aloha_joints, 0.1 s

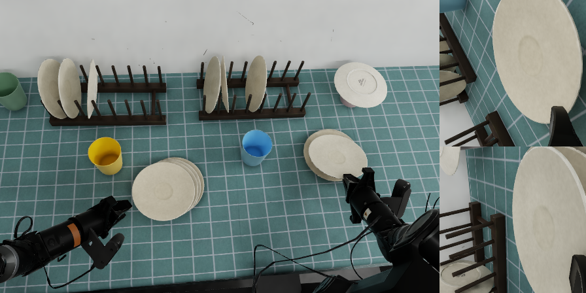R joints -51 96 -16 -63 -47 108, 278 -418 86, 80 1 -60, -60 1 -80, 3. L joints -16 85 -11 49 -38 73, 230 127 78, 48 -61 -63, -37 51 -78, 28. Camera -1 -6 910, 42 -11 -90, -7 -99 9
[-0.274, 1.478, -0.192, 0.849, -0.672, 1.280, 0.28, -0.890, 1.671, -0.285, -1.091, -0.820, 1.885, 0.03]

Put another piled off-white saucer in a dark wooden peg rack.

[-0.218, 1.496, -0.163, 0.918, -0.740, 1.298, 0.28, -0.898, 1.667, -0.288, -1.095, -0.843, 1.888, 0.00]
